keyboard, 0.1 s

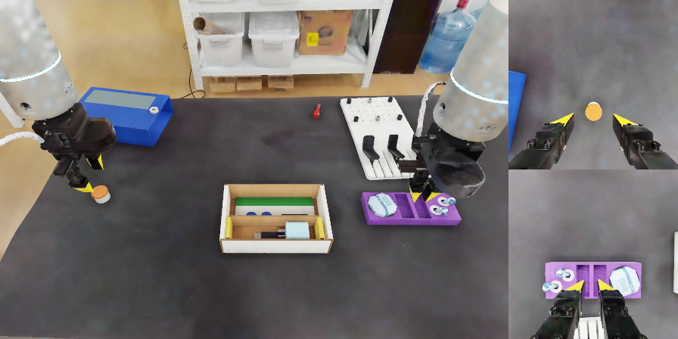R 328 532 405, 0 100 0, -100 0 1, 18. L -349 521 448, 0 100 0, -1 0 -100, 58. Camera 595, -1 75 67, 100 1 0

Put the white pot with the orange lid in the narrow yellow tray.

R> x1 L> a1 f6 w1
